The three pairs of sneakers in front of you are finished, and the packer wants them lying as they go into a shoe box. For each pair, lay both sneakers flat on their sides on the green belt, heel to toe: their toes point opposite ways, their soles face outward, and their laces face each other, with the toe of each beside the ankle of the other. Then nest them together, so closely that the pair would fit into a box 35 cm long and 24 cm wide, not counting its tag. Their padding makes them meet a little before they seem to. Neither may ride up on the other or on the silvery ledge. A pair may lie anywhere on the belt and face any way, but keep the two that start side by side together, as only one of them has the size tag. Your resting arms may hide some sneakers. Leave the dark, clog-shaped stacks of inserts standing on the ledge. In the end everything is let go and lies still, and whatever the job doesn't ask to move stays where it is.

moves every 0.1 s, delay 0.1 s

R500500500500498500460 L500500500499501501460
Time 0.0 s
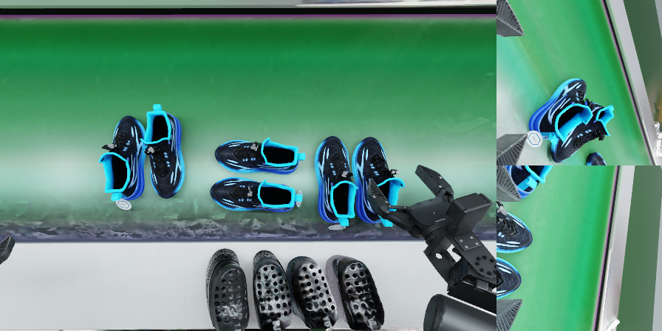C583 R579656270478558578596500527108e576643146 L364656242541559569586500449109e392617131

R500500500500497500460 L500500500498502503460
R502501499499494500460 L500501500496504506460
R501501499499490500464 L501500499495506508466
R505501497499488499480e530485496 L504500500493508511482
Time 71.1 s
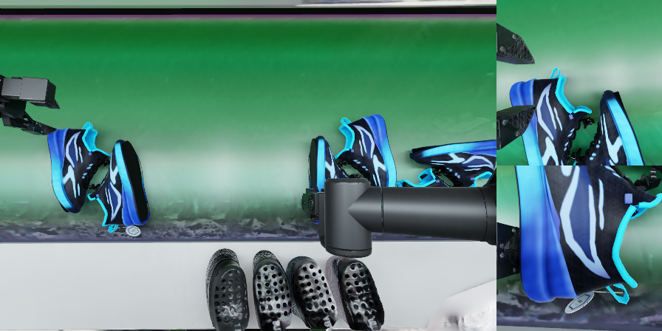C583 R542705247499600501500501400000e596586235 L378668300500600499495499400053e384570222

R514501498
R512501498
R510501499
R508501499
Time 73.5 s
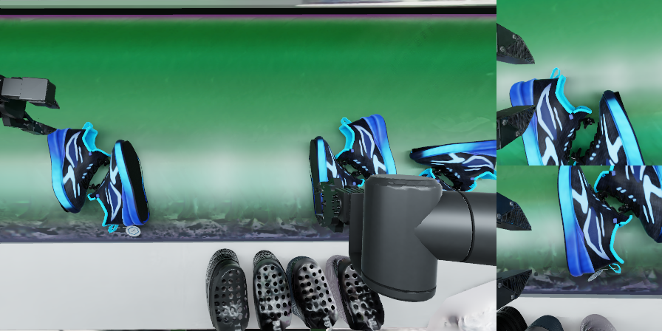C583 R542665246499600500499500400051e601561229 L378668300500600499495499400053e384570222

hold
hold
hold
hold
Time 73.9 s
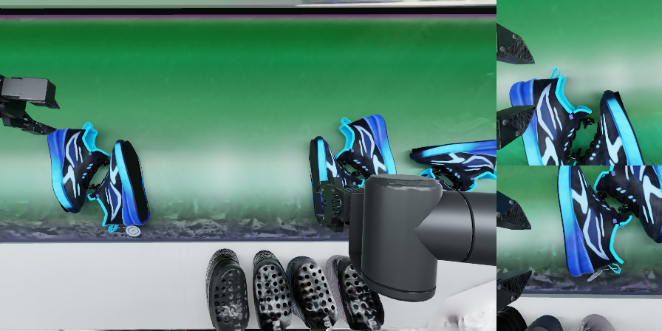C583 R542665247499600500499500400052e601561229 L378668300500600499495499400053e384570222

hold
hold
hold
hold
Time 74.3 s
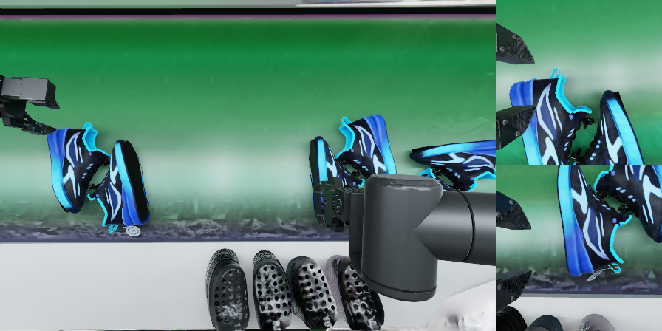C583 R543665247499600500499500400052e601561229 L378668300500600499495499400053e384570222

hold
hold
hold
hold
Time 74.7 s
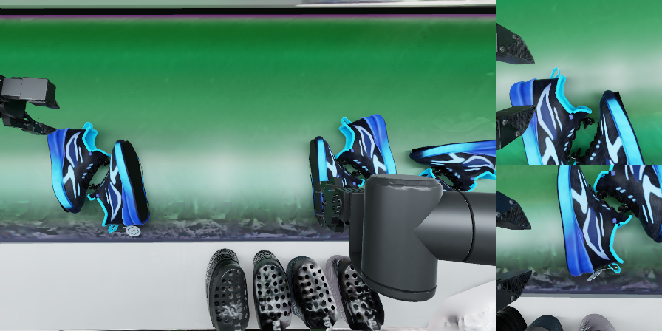C583 R543665247499600500499500400052e601561229 L378668300500600499495499400053e384570222

hold
hold
hold
hold
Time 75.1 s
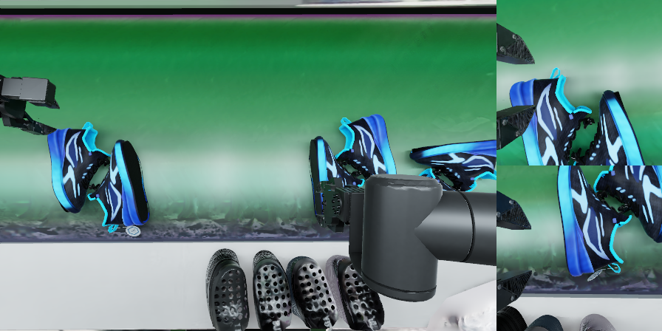C583 R543665247499600500499500400052e601561229 L378668300500600499495499400053e384570222

done
